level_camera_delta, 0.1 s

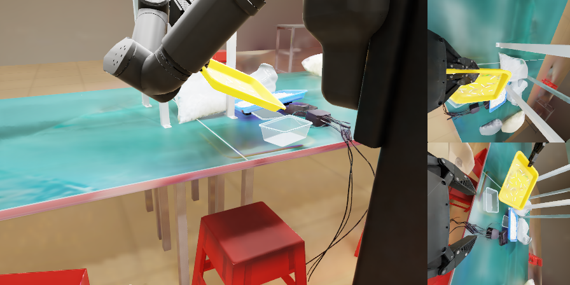R 481 235 1027, -54 58 61, 76 4 65, 108. L -40 174 1086, 15 72 68, 89 -40 23, 11. Camera 448, 0 38 92, 100 0 0

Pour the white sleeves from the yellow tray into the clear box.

L507494508501504505489
